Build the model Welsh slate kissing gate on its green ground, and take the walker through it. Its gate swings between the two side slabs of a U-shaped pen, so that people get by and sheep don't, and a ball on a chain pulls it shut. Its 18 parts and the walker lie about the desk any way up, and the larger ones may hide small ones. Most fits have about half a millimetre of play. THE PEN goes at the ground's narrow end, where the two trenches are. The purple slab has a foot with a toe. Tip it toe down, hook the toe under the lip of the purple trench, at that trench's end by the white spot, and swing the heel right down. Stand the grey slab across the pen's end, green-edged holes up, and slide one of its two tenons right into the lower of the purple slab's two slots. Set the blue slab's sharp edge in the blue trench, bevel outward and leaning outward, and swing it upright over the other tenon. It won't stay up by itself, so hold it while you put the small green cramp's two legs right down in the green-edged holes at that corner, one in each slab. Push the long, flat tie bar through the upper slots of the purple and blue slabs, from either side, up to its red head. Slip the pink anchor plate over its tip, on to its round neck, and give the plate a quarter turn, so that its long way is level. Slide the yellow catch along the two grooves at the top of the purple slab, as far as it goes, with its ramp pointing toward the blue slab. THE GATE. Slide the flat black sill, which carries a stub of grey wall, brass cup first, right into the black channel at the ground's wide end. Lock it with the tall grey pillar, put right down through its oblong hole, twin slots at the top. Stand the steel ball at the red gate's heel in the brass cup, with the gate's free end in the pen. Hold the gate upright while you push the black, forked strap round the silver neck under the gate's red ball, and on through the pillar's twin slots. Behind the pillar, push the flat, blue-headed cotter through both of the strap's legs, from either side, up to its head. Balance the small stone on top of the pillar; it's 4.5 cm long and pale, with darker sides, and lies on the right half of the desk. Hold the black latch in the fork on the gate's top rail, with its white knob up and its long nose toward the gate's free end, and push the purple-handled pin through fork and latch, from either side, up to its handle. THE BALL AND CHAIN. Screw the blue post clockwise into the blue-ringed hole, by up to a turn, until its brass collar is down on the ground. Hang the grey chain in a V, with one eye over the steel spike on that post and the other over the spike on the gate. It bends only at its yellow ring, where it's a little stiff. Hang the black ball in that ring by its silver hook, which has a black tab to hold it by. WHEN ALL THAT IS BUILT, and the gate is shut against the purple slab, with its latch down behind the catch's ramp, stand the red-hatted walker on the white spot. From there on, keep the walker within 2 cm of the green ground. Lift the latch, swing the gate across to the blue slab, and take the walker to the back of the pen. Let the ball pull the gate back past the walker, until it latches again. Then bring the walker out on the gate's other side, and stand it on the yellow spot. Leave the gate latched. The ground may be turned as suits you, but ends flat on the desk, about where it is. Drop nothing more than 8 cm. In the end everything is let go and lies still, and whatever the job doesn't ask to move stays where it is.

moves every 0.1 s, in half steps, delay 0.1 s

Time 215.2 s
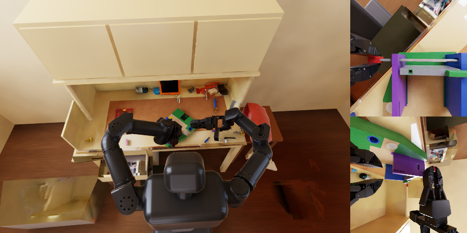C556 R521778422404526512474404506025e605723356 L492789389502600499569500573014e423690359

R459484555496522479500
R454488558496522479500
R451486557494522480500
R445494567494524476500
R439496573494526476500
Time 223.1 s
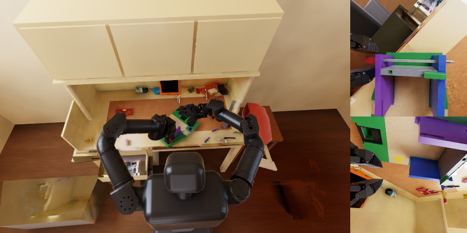C556 R500778451428557540450418528025e593716364 L485789396505600497567499574026e417691357

L499446503
L499448503
L500470500
L502488499
hold
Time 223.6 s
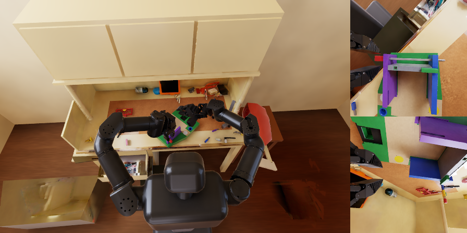C556 R500778451428557540450418528025e593716364 L485779396505600498567499574026e416687355

hold
hold
L471492501498490501540
L442484505498480501540
L399494514501466502539
L376508513502458504521
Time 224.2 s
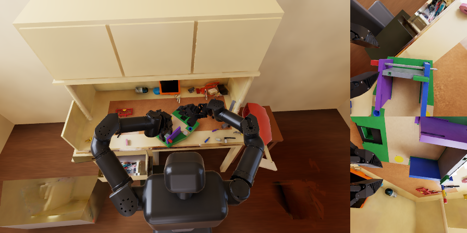C556 R500778451428557540450418528025e593716364 L477778397505600497560499580058e411686352

L365520514500454504510
L367522513499454503500
L365528514499454503500
L365530514500454504500
L364534517500454504500
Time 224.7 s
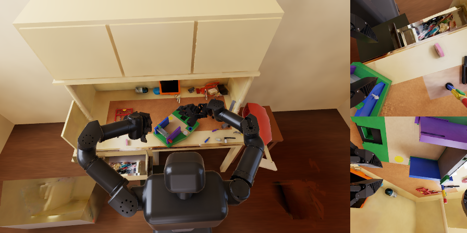C556 R500778451428557540450418528025e593716364 L444783400503600498524501597073e395690342

L365536518500454504500
L375540516500456504500
L387544512500460504500
L416542508499472503500
L441540504499480503500
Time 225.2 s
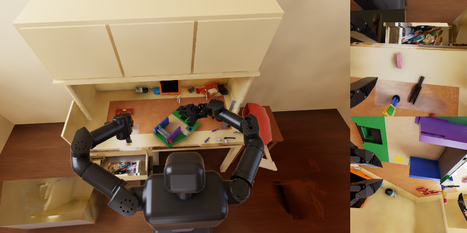C556 R500778451428557540450418528025e593716364 L416791404500600499490501599073e387696335

L473524500500490500500
L488510499
L496502500
hold
hold
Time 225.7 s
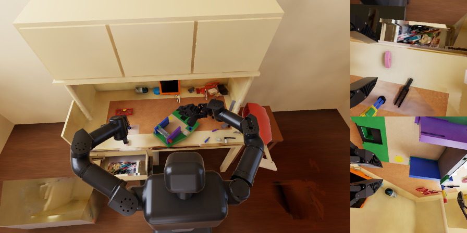C556 R500778451428557540450418528025e593716364 L409795404500600499481501598073e386699335

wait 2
L498528501
L497554499501500502500
L500556496
L501546497
L501538502
L502534499
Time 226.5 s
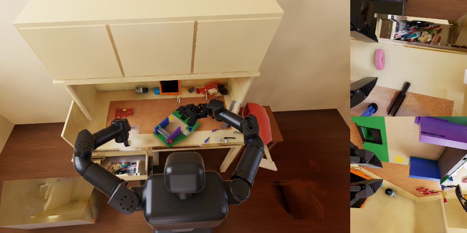C556 R500778451428557540450418528025e593716364 L408805404499600499481500598073e387702337

L503518501
L503506501
L504498503
L504498503
hold
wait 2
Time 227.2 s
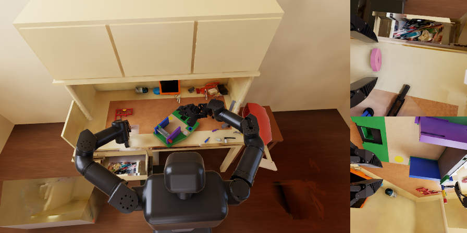C556 R500778451428557540450418528025e593716364 L408810404499600499481501598073e388704338

hold
hold
L500500500500500500460
L500500500500500500460
L500500500500500500460
L500500500500500500460
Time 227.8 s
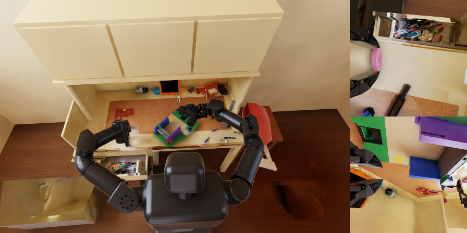C556 R500778451428557540450418528025e593716364 L409810404499600499481500598048e388704338

L500500500500500500460
L500500500500500500460
L500500500500500500460
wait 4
L500484500
L500466500
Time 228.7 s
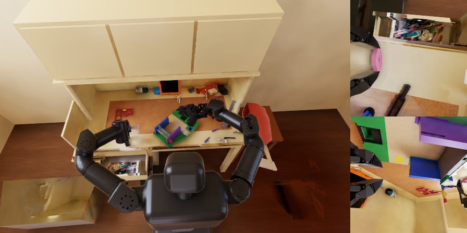C556 R500778451428557540450418528025e593716364 L409810404499600499481500598047e388704338

L498454501
L497454499
L497458499
L497460499
L497476499
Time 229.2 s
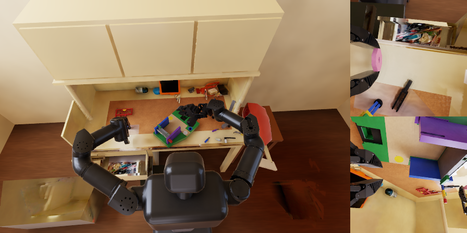C556 R500778451428557540450418528025e593716364 L409799404500600499481501598047e387700336

L497492499
hold
hold
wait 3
R500500500500500500476 L508476498496488488490
R500500500500500500476 L516454496492478477490
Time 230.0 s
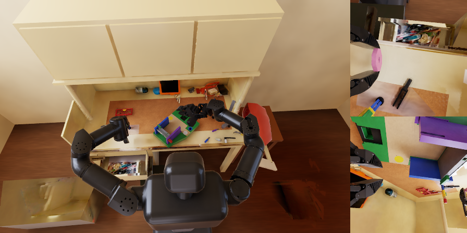C556 R500778451428557540450418528022e593716364 L409797404501600498480502598047e386699335

R500500500500500500483 L524446508492466463490
L531456511490458455490
L531468516488452452490
L532474517487450450490
L529480521487454453490
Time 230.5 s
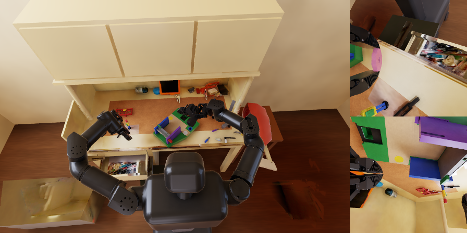C556 R500778451428557540450418528000e593716364 L417786404537593495453524585047e384701332

L524486524487458457490
R498482479497498506500 L519492519491466466490
R497462459495498512500 L516496517493472474490
R482464419487498527500 L518496518491472471490
R465474390479498538500 L521496523491468466490
